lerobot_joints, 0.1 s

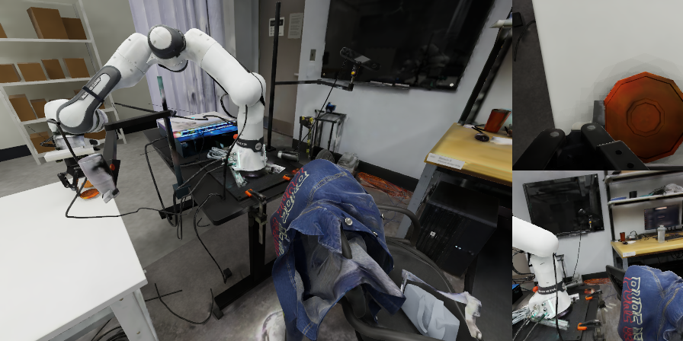R joints -138 53 29 -91 -7 132 73, 631 -212 36, 2 33 -95, 99 -11 -1, 60. Camera 512 746 529, -51 -70 -49, -81 59 0
{"j1.pos": -138.0, "j2.pos": 52.8, "j3.pos": 28.8, "j4.pos": -90.7, "j5.pos": -7.4, "j6.pos": 132.0, "j7.pos": 73.1, "grip.pos": 68}

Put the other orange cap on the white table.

{"j1.pos": -137.1, "j2.pos": 53.9, "j3.pos": 28.2, "j4.pos": -89.3, "j5.pos": -8.4, "j6.pos": 132.2, "j7.pos": 72.7, "grip.pos": 100}
